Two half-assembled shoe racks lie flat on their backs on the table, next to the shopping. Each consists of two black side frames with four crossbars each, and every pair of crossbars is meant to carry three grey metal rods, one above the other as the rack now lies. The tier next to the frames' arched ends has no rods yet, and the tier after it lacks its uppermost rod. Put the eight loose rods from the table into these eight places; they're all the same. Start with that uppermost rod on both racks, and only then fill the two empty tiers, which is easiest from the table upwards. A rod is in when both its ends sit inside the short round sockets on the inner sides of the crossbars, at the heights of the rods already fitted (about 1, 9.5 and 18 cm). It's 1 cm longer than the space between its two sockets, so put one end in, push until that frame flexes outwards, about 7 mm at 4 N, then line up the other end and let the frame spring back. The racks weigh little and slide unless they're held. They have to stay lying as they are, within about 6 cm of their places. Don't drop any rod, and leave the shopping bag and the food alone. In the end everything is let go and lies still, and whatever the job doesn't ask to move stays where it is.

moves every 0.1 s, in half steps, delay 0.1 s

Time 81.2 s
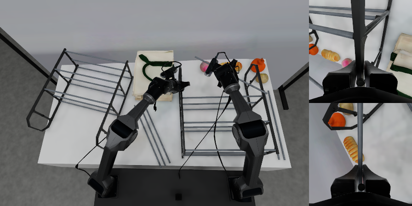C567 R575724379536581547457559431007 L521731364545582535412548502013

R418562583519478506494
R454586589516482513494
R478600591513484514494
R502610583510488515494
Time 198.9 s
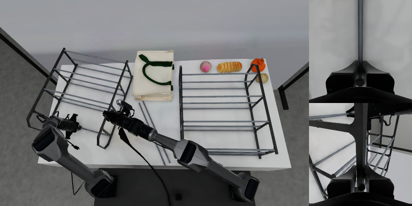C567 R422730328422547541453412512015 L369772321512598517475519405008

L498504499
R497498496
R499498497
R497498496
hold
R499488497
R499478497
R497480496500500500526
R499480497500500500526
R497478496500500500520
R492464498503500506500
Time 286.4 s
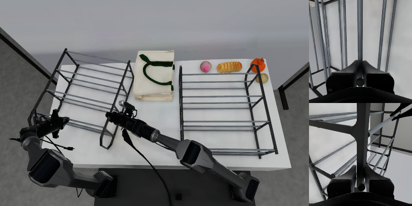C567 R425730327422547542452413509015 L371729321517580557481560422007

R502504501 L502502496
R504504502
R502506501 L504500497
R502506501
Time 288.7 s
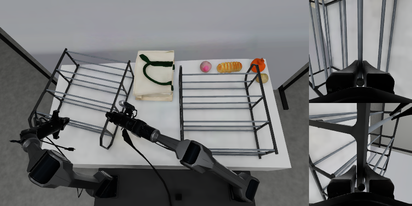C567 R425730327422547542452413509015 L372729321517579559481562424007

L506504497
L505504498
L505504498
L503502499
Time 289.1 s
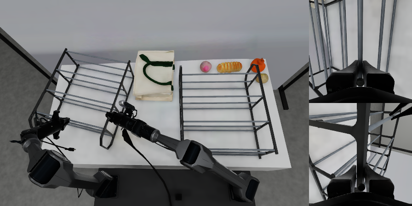C567 R425730327422547542452413509015 L372729320517579559481562424007

L503502499
L503502499
L503502499
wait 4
R500502500 L504502497
L504502497
L505502498
L508502498
R500500500 L507502499
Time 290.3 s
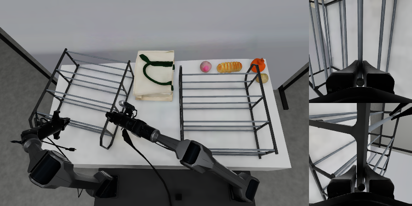C567 R425730327422547542452413509015 L373729320517579559481562424007

L505500498
hold
hold
hold
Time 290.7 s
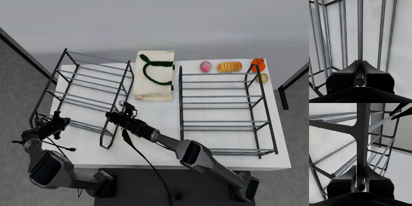C567 R425730327422547542452413510015 L373729320516579559481562423007

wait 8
R498494499
R496486500
R496486500499502502540
R496488500499500502540
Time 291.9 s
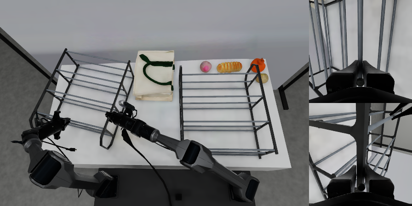C567 R426731327424550541450414511023 L373729320516579559481562423008

R493482501501500507535
R488464500502500513515
R486450501502500517500
R485448503504502518500
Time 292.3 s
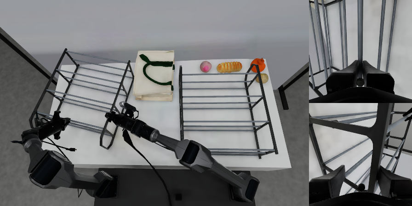C567 R427735326426555540445417512058 L373729320516579559481562423008

R486452501503502515500
R487454502503502515500
R493448501505500512500 L500502500500500500518
R497444496507498508500 L500500500500500500518
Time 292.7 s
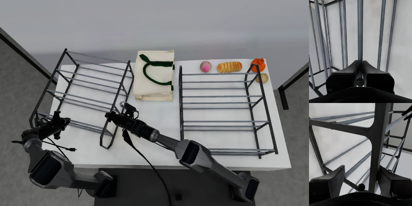C567 R427735326426554540447416514058 L373729320516579559481562423011

R507442492506498506500 L498490492499500497513
R512438491504498505500 L493478483
R516436488504498505500 L495452472502500505500
R516434488504498505500 L497428464503502515500
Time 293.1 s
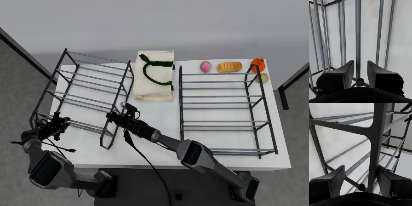C567 R430734325427556540444418513058 L373728317517579558482561423024

R518434487504498502500 L524410452504506527512
R521432486503498499500 L553406440504508534512
R533418481 L582426433504510534519
R542406477502500501500 L597446430503510531513
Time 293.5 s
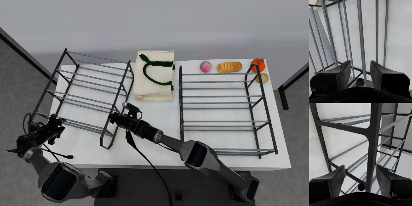C567 R434729322429559538441420514058 L379713308503580561469558425042

R562392470 L590472440501510523514
R578384465503502504500 L580486450500510521508
R592392461503502504500 L559496466501508514507
R599404460503504504500 L545500476501506510500
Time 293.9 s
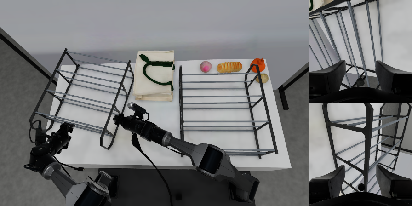C567 R447717315431562537439422515058 L393709299496579561459554427057

R591426467503504504500 L525500488502504505500
R579440472502504505500 L513498498
R555450482503502506500 L505498503
R537454491505502507500 L504498502
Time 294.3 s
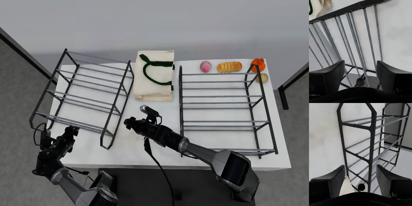C567 R461712309434565537437425518058 L396709297495579561457554428058

R514456499506502510500
R503456504506502510500
R496456507505502512500
R496458507506500510500
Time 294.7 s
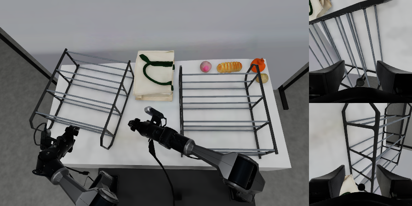C567 R464712308434565537436425519058 L396709297495579561457554428058

R496458507506500510500
R496458507506500510500
R494464506506500510500
R493474505505500507500
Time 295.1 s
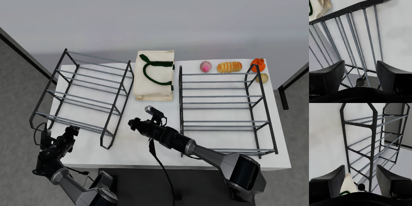C567 R464709308433563538438424518058 L396709297495579561456554428058

R494482503
R496490503
hold
hold
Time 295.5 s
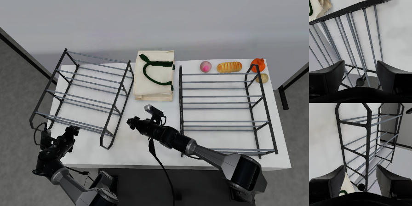C567 R463707309431561539440422517058 L396709297495579561456554428058

hold
hold
hold
hold
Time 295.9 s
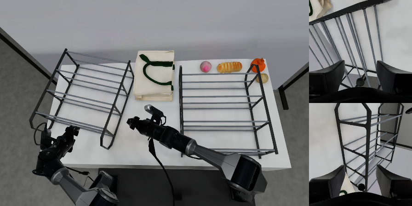C567 R463707309431561539440422517058 L396709297495579561456554428058

hold
hold
hold
hold
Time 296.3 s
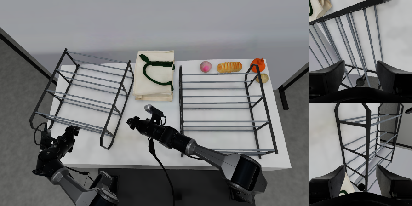C567 R463707309431561539440422517058 L396709297495579561456554428058

hold
hold
hold
hold
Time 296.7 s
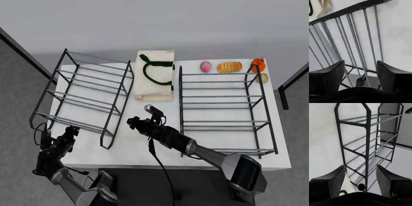C567 R463707309431561539440422517058 L396709297495579561456554428058

done
